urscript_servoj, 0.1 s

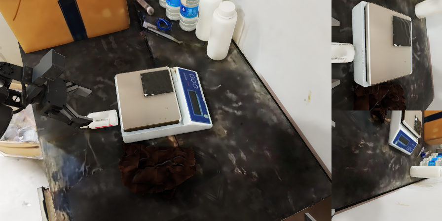R joints 54 -8 -41 -159 -23 48 31, 260 -330 134, 79 21 -57, 26 -97 1, 107. L joints -47 35 -38 -72 6 18 -77, 547 160 94, 5 -72 -69, -100 -7 0, 78. Camera 154 0 742, 49 -4 -87, -9 -100 0
servoj([0.9339, -0.1460, -0.7184, -2.7724, -0.3948, 0.8339, 0.5331]) # right
rq_move(0) # right
servoj([-0.8240, 0.6136, -0.6615, -1.2552, 0.0964, 0.3129, -1.3475]) # left
rq_move(69) # left

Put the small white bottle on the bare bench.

servoj([-0.8202, 0.5950, -0.6706, -1.2132, 0.0882, 0.2759, -1.3338]) # left
rq_move(67) # left
